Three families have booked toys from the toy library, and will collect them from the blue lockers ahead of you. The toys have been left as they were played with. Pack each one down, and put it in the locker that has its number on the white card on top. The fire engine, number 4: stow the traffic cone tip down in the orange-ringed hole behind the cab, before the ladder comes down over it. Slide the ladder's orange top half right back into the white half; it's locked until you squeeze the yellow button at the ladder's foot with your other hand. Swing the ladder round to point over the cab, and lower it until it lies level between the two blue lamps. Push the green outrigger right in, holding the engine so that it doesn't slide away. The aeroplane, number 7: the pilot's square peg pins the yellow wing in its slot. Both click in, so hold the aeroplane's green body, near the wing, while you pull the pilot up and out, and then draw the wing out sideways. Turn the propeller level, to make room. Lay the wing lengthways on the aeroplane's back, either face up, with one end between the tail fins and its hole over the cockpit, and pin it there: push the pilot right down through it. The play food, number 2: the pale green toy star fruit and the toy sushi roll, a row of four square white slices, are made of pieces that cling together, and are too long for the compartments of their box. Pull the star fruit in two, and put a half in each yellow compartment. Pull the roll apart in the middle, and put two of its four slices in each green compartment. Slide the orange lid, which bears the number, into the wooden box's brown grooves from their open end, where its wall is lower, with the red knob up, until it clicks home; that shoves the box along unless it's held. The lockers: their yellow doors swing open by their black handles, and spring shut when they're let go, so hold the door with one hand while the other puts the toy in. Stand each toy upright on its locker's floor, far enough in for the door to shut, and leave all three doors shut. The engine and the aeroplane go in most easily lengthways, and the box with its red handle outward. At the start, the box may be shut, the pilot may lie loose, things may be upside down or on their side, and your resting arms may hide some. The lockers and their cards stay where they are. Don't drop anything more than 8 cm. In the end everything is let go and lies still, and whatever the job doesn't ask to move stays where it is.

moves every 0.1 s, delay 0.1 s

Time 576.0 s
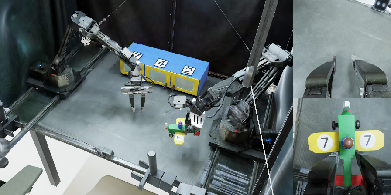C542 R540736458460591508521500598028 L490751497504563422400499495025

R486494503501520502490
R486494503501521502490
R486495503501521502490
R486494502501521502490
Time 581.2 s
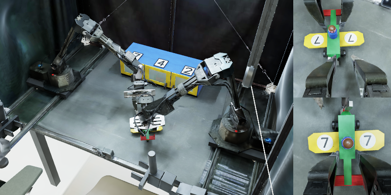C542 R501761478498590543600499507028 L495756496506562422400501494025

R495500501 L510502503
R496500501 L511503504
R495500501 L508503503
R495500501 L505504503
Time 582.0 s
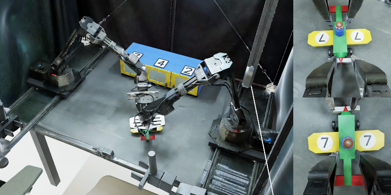C542 R501761478498590543600499507028 L498759496505562422400500494025

R496500501 L504501503
R496500500 L502502502
R495500501 L502501502
R496501501 L501502502
R496500501 L500502502
R495500501 L501502502
R496500501 L501502502
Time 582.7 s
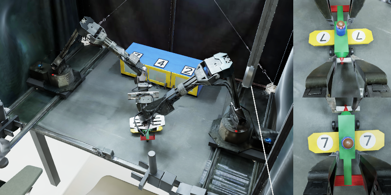C542 R501761478498590543600499507028 L499759496506562421400500493025

R496500501
R496500501 L500501502
R496500500
R496500501
R496500500
R496500500
R496499502
R496500501
R496500501
R496499501
R496500501
R496500501
R496500501
R495500501
R496500501
R495499501
R497500500 L499492499499500501500
R499500499 L500482499497500500500
L500483500
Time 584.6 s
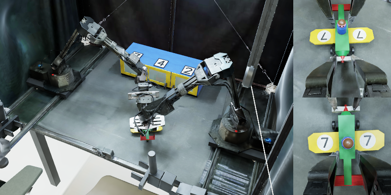C542 R501761478498590543600499507028 L499759497506562422400500493025

L502482497491500499517
L503483494485500498517
L503486492480500498509
L503491491478500499500
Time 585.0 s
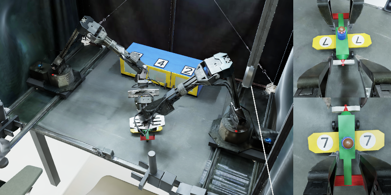C542 R501761478498590543600499507028 L499755496506553415400501494041

L502493490478501500500
L502493489479500500500
L503494488485500500500
L503495488492500500500
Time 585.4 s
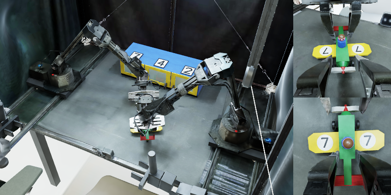C542 R501761478498590543600499507028 L499754493505532405400500494041

L503495488496500499500
L504494487497500498500
L503494485497501498500
L502494484497501498500
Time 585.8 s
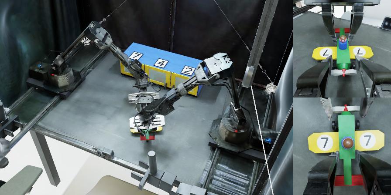C542 R501761478498590543600499507028 L500755491506528404400499493041

L502495487498501498500
L502494491
L502492492
L502492493
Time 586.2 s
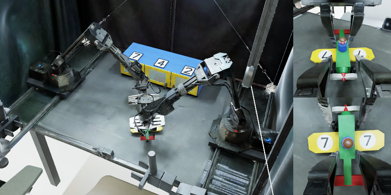C542 R501761478498590543600499507028 L500756489506528404400499493041

L503492493
L503492493
L501494495
L500496496
L500497498
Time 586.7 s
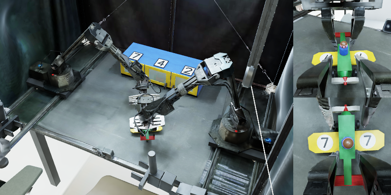C542 R501761478498590543600499507028 L500754488506527404400500494041

hold
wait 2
L500501495
L499501489
L498502486499501501500
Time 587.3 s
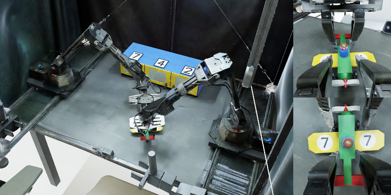C542 R501761478498590543600499507028 L500754487506526404400501494041

L499503489
L499506492
L501504494
L501504492
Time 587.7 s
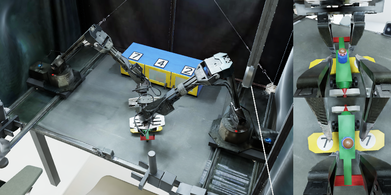C542 R501761478498590543600499507028 L500754483505525403400501495041

L501504492
L500503493
L500503497
L500503499
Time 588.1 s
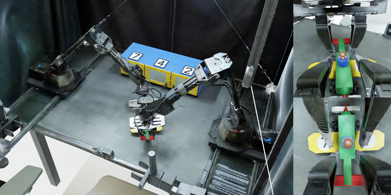C542 R501761478498590543600499507028 L500755480505525403400501495041

L502502501
L500502500
hold
hold
L499501500501500500460
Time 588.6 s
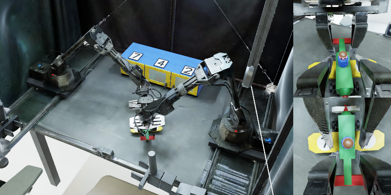C542 R501761478498590543600499507028 L500755480505526403400500495041

L499501500501500500460
L499500500500500500473
L499500500500500500483
L499500500500500500483
